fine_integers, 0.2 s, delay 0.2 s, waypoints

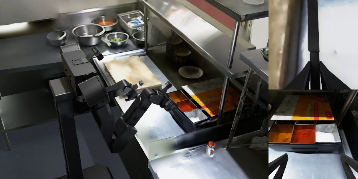R 567 -189 201, 85 -1 -52, -1 -100 0, 99. L 508 168 20, 56 20 -80, 2 -97 -24, 18. Base. Camera -209 -1384 1248, 34 75 -56, 91 -41 0
56701,-18905,20121,27337,-143,15369,9926,50769,16768,2024,-27775,785,-8599,1833,0,0,0

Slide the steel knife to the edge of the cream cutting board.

56706,-18911,20129,27348,-235,15306,9926,50738,17696,1819,-27446,1302,-8659,404,-29,31,-1
